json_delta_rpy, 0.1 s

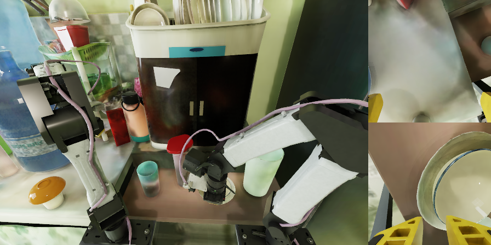R 140 -69 96, 31 -3 -95, 93 -19 31, 21. L 254 405 289, 24 -10 -97, -35 -94 1, 94. Camera -247 -6 633, 85 8 -52, 7 -100 -4

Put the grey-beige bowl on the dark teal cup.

{"right": {"rotation": {"roll": -0.1, "pitch": 0.1, "yaw": 0.0}, "grip": 0.22}, "left": {"grip": 1.00}}
